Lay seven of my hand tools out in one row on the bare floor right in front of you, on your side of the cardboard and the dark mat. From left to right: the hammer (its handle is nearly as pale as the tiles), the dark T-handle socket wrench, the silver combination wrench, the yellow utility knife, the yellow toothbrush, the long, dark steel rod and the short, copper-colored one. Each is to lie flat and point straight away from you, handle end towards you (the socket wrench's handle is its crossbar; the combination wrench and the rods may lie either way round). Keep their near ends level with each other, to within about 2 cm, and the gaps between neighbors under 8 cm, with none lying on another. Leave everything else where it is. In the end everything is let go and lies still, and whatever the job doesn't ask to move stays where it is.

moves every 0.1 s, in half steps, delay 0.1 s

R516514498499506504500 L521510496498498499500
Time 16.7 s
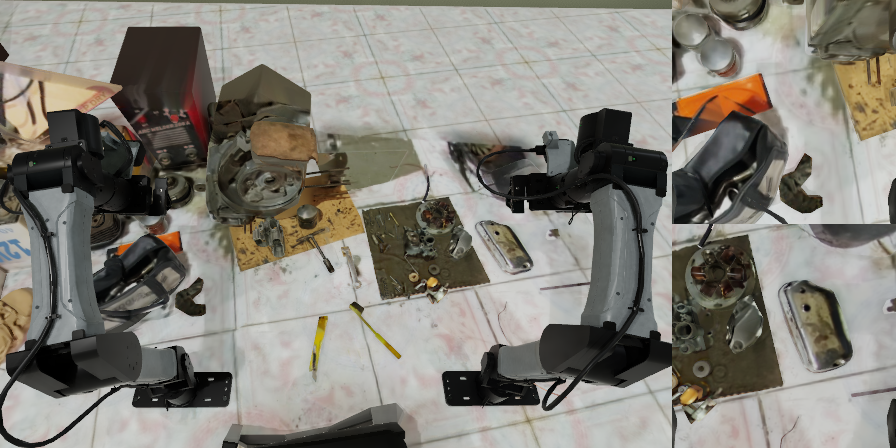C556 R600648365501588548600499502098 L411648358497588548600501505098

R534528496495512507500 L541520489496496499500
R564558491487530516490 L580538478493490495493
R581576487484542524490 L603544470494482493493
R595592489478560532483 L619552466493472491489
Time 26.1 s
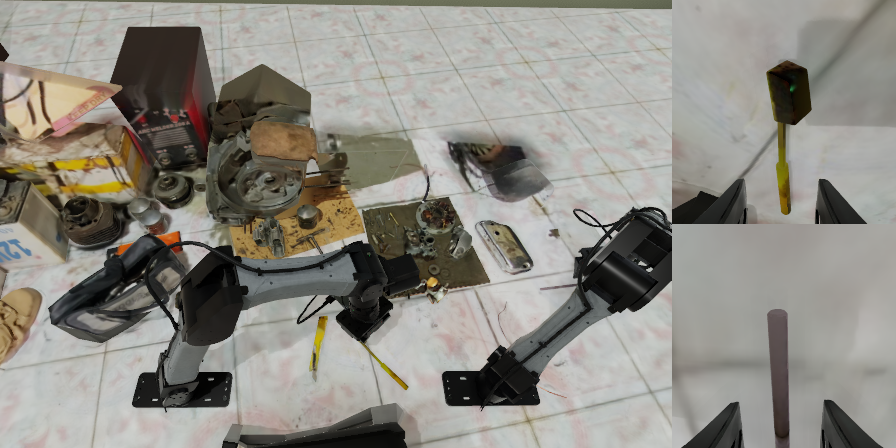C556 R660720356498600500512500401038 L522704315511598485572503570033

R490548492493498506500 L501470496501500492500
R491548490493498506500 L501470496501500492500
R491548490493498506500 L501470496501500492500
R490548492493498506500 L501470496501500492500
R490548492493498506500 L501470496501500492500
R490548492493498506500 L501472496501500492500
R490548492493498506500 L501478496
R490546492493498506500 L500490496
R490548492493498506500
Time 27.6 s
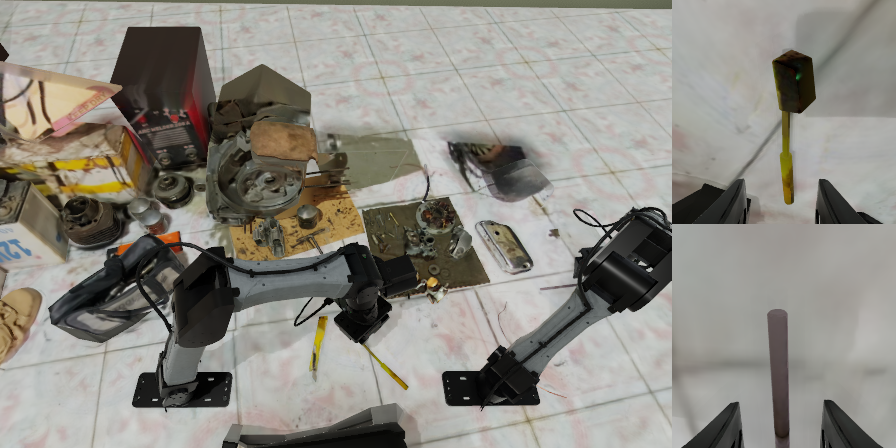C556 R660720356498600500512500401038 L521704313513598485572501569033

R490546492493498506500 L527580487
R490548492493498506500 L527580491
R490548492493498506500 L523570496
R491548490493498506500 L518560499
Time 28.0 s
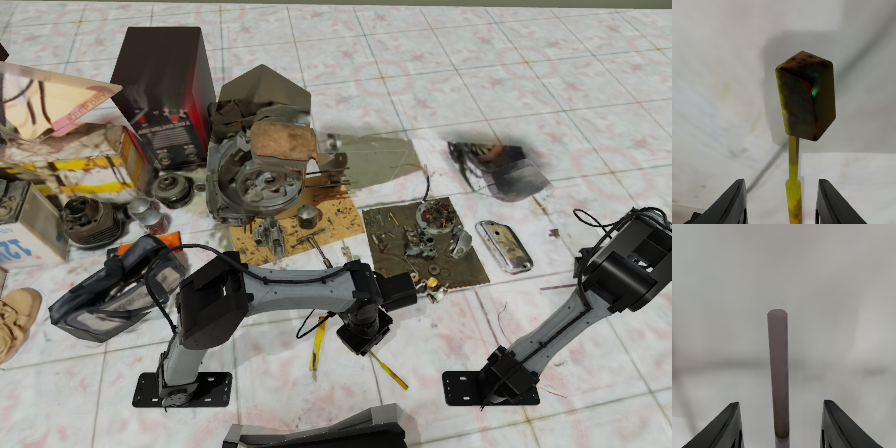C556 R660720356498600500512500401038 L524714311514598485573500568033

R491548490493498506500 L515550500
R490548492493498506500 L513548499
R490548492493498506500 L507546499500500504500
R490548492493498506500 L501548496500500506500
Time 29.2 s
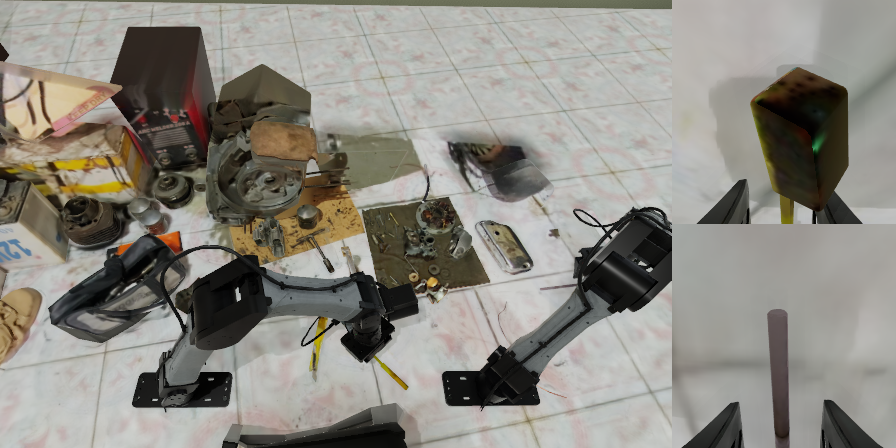C556 R660720356498600500512500401038 L525721310514598485573500569026

R490548492493498506500 L499516502500500504484
R490548492493498506500 L499518502500500504489
R491548490493498506500 L499518502500500504484
R491548490493498506500 L499518502500500504488
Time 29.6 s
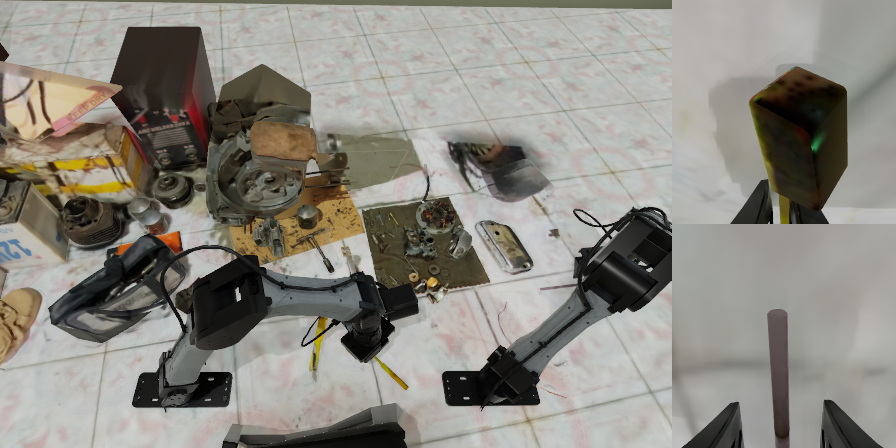C556 R660720356498600500512500401038 L526721310515598485573500569005

R490548492493498506500 L499518502500500504495
R490548492493498506500 L499518502500500504495
R490546492493498506500 L499518502500500504495
R490548492493498506500 L499518502
R490548492493498506500 L499518502
R490548492493498506500 L497516501
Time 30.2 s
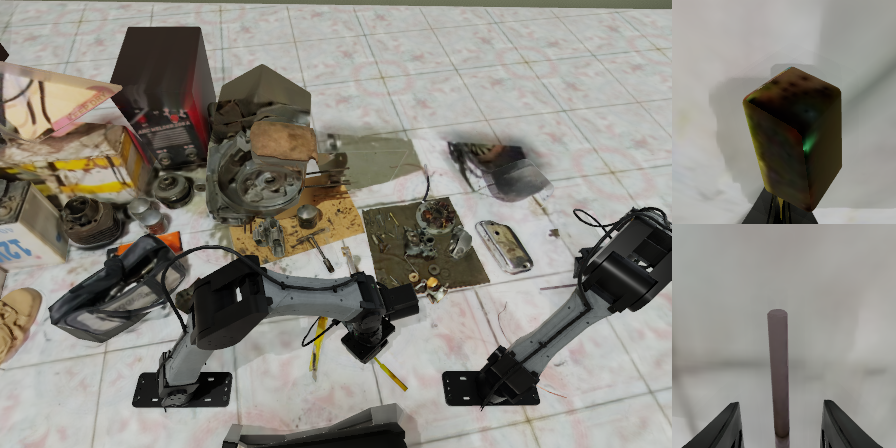C556 R660720356498600500512500401038 L526721310514598484573500569005

R490548492493498506500 L496516500
R490546492493498506500 L496516500
R491548490493498506500 L493480506
R491548490493498506500 L492442510
R490548492493498506500 L506408533500530506495
R490548492493498506500 L523384556501560509495
R490548492493498506500 L539420580501588507495
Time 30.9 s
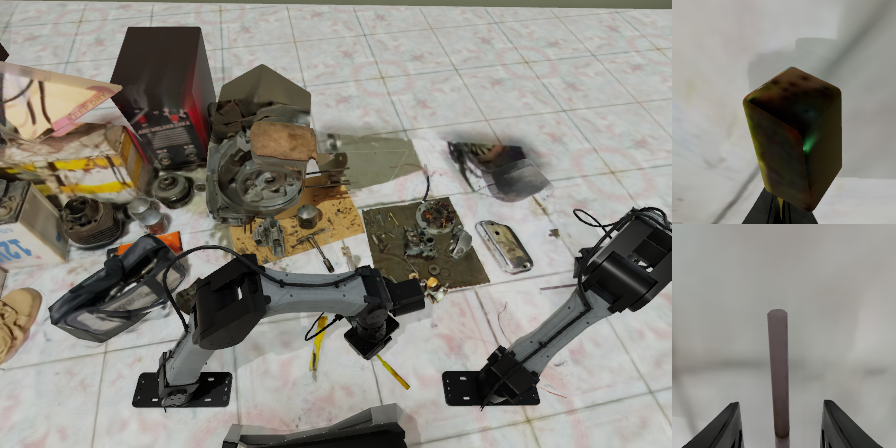C556 R660720356498600500512500401038 L532710313514598484579499561005

R490548492493498506500 L527476588501606513496
R490548492493498506500 L492546557497606523496
R491548490493498506500 L473580530496600522496
R491548490493498506500 L455570504494572521496
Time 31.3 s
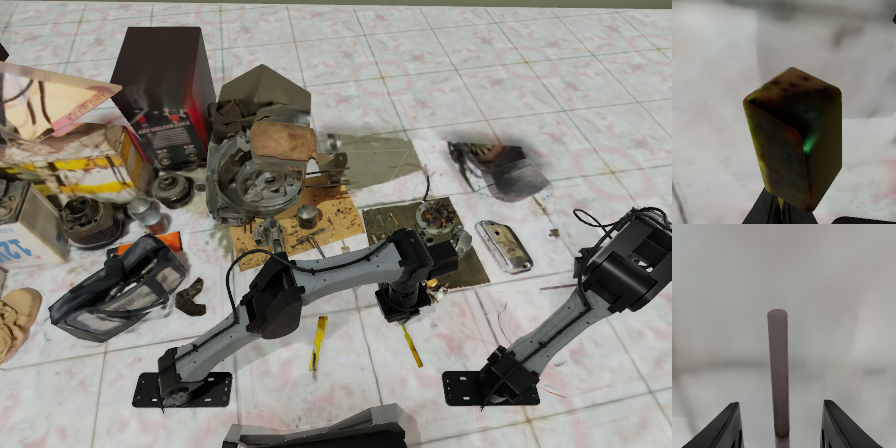C556 R660720356498600500512500401038 L540714325503598482598501520005

R490548492493498506500 L466542499495546513496
R490546492493498506500 L482520501497526507496
R490546492493498506500 L487514501499516508496
R490548492493498506500 L486524503497510512496
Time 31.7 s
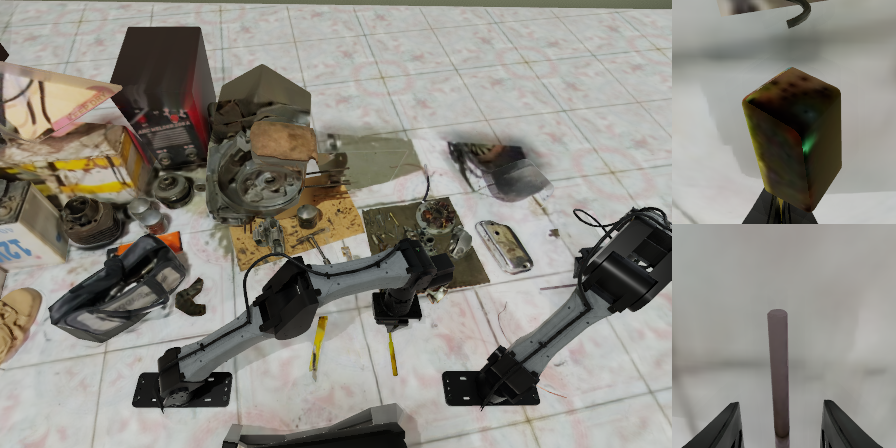C556 R660720356498600500512500401038 L537720324494598479600507503005

R490548492493498506500 L484534502497508514496
R490548492493498506500 L485532500497506512496
R491548490493498506500 L485532500498506510496
R491548490493498506500 L485532500498506510496
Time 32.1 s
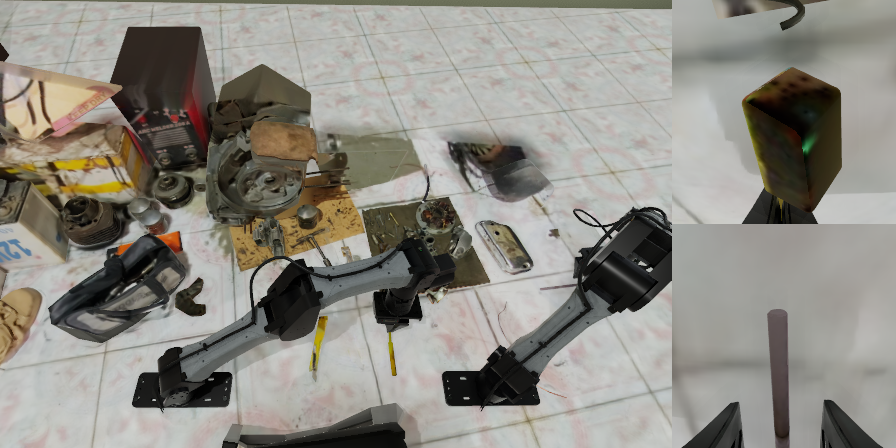C556 R660720356498600500512500401038 L537720324492597478600509502005

R490548492493498506500 L485532500498506510496
R490546492493498506500 L485532500499506508496
R490548492493498506500 L485532500499504508496
R490548492493498506500 L485532500499504508496
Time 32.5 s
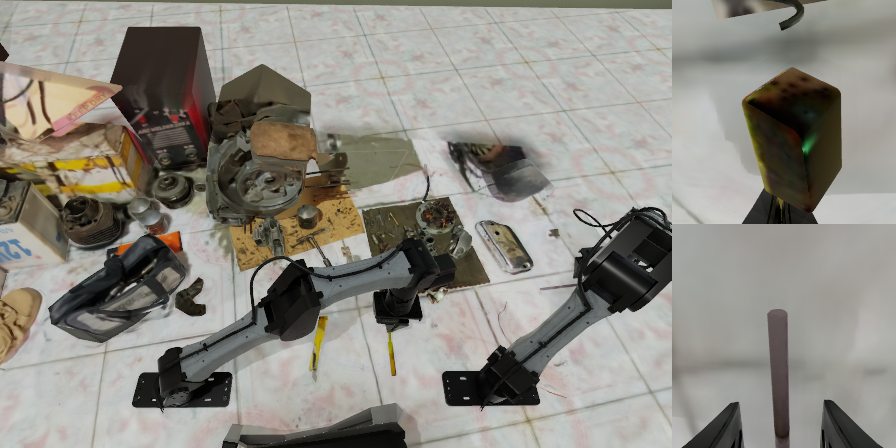C556 R660720356498600500512500401038 L537720324492597479600509501005

R490548492493498506500 L485532500498504510496
R490548492493498506500 L485532500498504510496
R495528496497498501493 L490510503500504504508
R500508500501498498493 L496490505501504498500
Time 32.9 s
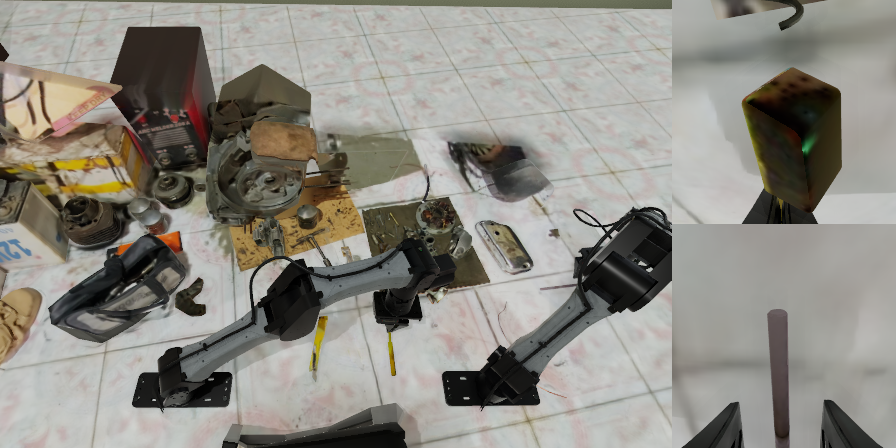C556 R660720356498600500512500401035 L537720324492597479600509501005

R501510498501498498486 L496486505501502498517
R501512496499498497490 L496484505501502498517
R500512496498498499485 L501462509504502491512
R498512495498498499490 L505440515507502483500
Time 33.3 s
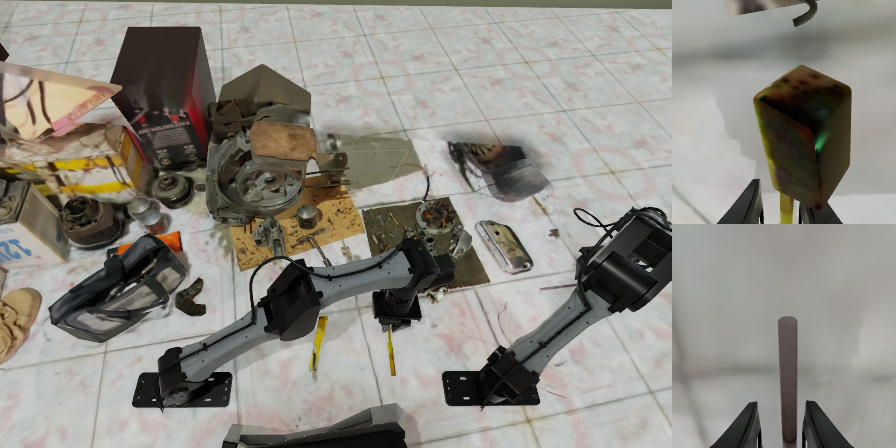C556 R661720357499600501512501401017 L536720324491597478600510501020

R496514494498498499483 L496414542511498478500
R496514494499498502488 L486386568517494474500
R495478496495498507494 L464390606523486479510
R495442496492498510494 L438408639526480489510
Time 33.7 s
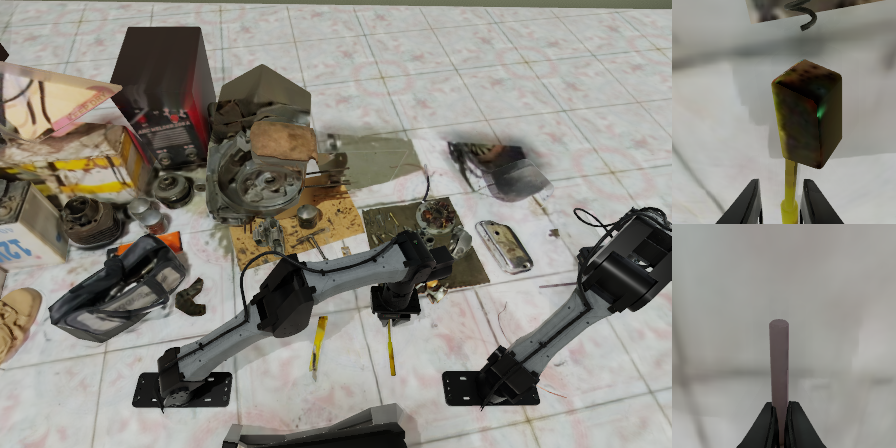C556 R661720357499600501512501401007 L535711330498598482600502504024

R498390499492498510494 L422438652527476498513
R496352499495498507494 L414458649526476504509
R430384498493486508494 L421462628525482503509
R363428497492476510494 L431460608521486502505
